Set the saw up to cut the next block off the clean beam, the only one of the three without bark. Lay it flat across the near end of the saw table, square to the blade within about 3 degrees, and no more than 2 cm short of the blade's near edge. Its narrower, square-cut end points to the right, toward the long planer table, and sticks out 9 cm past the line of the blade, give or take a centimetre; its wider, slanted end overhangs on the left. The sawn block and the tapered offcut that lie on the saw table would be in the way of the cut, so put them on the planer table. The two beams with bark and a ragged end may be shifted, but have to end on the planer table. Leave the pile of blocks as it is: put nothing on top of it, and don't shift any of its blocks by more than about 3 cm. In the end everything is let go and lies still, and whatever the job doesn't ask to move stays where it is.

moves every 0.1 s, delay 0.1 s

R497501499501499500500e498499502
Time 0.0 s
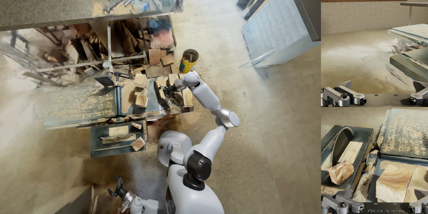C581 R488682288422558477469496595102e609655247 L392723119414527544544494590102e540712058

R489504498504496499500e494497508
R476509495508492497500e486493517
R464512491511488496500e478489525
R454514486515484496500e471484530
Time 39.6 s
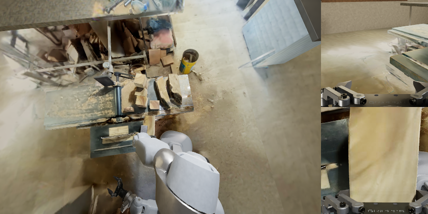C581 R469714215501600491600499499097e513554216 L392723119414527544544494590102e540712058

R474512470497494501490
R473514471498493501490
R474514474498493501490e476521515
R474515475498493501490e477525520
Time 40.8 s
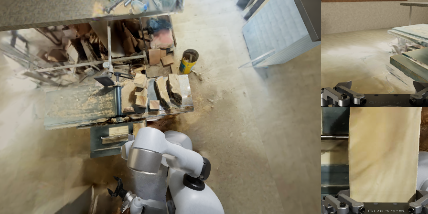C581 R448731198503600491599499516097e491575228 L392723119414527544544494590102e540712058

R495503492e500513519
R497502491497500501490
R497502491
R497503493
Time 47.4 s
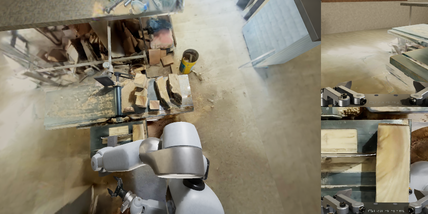C581 R435689207501600498599500514101e512562231 L392723119414527544544494590102e540712058

hold
hold
hold
hold
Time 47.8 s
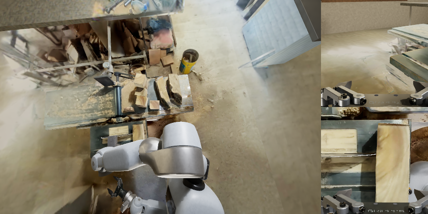C581 R435689207501600498599500514101e512562231 L392723119414527544544494590102e540712058

done
